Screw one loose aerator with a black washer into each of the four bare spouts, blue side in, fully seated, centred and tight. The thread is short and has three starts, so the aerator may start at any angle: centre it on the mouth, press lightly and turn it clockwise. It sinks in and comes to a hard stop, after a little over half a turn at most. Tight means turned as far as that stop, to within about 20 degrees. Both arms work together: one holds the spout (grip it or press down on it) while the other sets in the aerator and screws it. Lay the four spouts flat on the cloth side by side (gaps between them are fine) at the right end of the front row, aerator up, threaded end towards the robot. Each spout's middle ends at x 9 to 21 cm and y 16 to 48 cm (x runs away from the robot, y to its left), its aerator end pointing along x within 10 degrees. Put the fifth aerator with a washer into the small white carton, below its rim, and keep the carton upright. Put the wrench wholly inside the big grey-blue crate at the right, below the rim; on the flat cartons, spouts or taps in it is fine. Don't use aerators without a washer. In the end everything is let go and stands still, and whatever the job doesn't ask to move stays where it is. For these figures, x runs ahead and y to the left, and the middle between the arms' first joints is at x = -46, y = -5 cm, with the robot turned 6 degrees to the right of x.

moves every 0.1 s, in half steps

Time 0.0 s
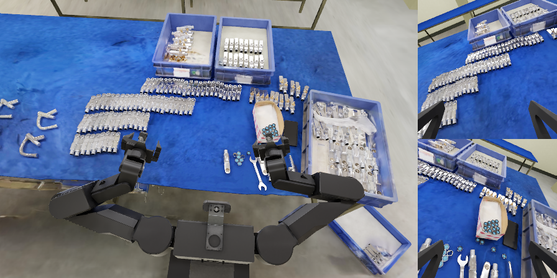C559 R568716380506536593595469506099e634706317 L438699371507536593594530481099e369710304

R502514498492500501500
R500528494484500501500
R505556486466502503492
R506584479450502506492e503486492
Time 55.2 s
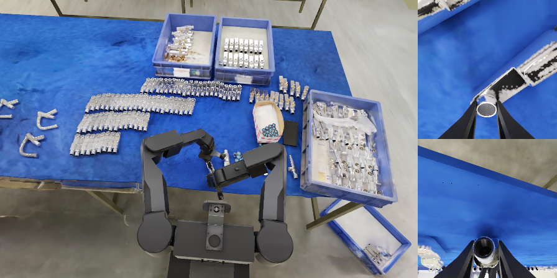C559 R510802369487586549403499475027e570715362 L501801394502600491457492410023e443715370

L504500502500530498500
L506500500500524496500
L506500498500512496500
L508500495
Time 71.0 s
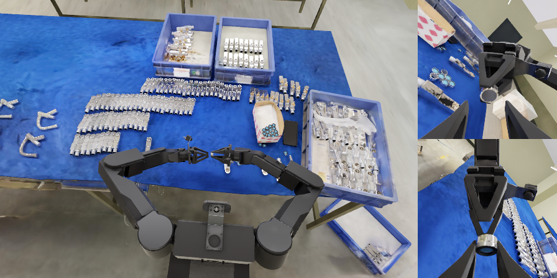C559 R505764385403518517499429571023e616739337 L503764384600501503503429430043e401722353

L520492498
L514492497
L512494499
L512496501
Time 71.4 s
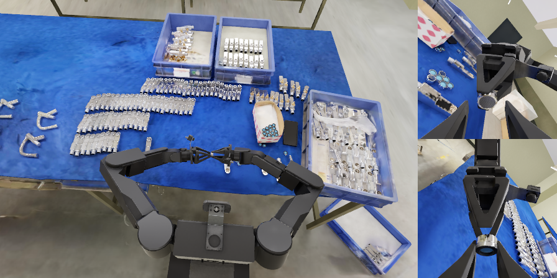C559 R505764385403518517499429571023e616739337 L505763384600501503503429430043e402722354

L516496501e504510504
L514496499e504510502
L510498499
L506512494
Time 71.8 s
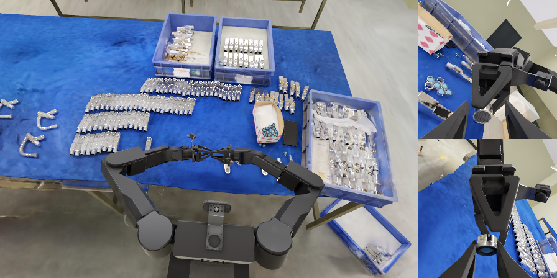C559 R505764385403518517499429571023e616739337 L507760385600500503502431428043e403721354

L504514494
L502514494
L502514494
L502514494
L502514494
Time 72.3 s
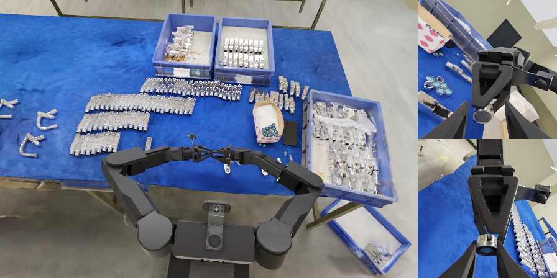C559 R505764385403518517499429571023e616739337 L507760385600500503502430428043e403722354

L502510496
L500506498
L500504498
L500504498
L500504498
L498504498
L498504500
L498504500
L498504500
L498504500
L498504500
L498504500
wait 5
L498504500
L498508500
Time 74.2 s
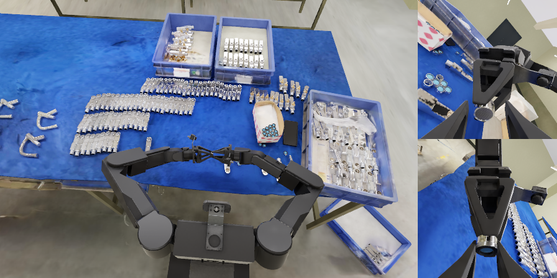C559 R505764385403518517499429571023e616739337 L508762384600500503502429429043e403722354

L498508500
L498508498
hold
hold
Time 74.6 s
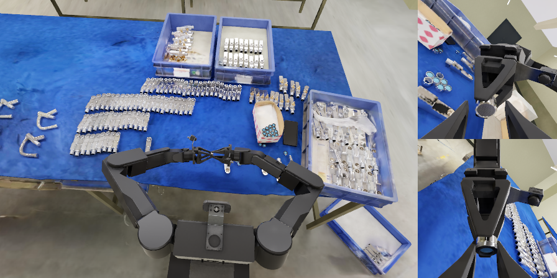C559 R505764385403518517499429571023e616739337 L508763384600500503502429429043e403723354

hold
hold
L500498500500500500494
L500498500500500500494
L498500502500500500488
